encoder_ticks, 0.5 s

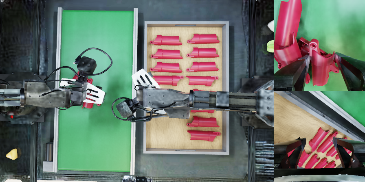R joints -2 19 -6 -8 81 -33, 40 -37 124, 14 -8 -99, 83 55 7, 58. L joints 2 -10 43 13 49 -81, 39 185 78, 17 -13 -98, -29 -95 8, 40. Camera 10 -1 885, 3 3 -100, 2 -100 -3
2023,2267,1974,1957,2964,1676,58,2073,1938,2536,2196,2608,1129,40

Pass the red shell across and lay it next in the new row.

2084,2240,1973,1919,2929,1521,59,2080,1904,2486,2183,2671,1146,0
